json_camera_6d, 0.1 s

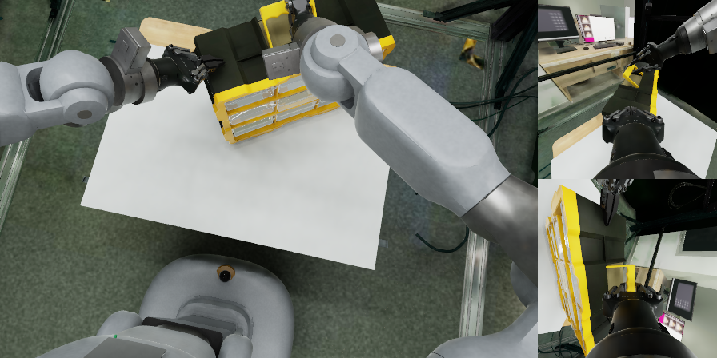R 40 -335 734, -17 -63 76, -21 -73 -65, 28. L -96 -234 749, 61 -36 71, 62 78 -14, 5. Camera 1014, 1 -18 -98
{"right": {"position": [0.040, -0.335, 0.734], "rotation": [-0.962, 0.272, 0.004, -0.208, -0.727, -0.654], "gripper": 0.028}, "left": {"position": [-0.096, -0.234, 0.749], "rotation": [0.501, -0.521, -0.691, 0.616, 0.776, -0.139], "gripper": 0.005}}

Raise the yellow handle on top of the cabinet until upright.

{"right": {"position": [0.044, -0.325, 0.725], "rotation": [-0.967, 0.253, -0.012, -0.154, -0.625, -0.765], "gripper": 0.017}, "left": {"position": [-0.099, -0.230, 0.755], "rotation": [0.510, -0.532, -0.676, 0.616, 0.774, -0.144], "gripper": 0.005}}
